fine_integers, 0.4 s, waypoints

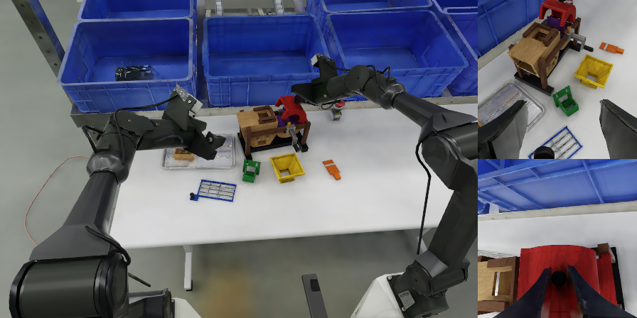R 504 -125 187, 59 41 -70, 13 -90 -42, 11. L 323 140 258, 49 -66 -57, -80 -60 0, 60. Camera -137 126 733, 62 -7 -78, -11 -99 0
50444,-12509,18652,-25436,244,-8798,1140,32342,14006,25845,22036,-11090,11553,5991

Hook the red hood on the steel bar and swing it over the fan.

50265,-10498,17821,-27499,-888,-9909,0,32428,13986,25780,22104,-11068,11551,5995
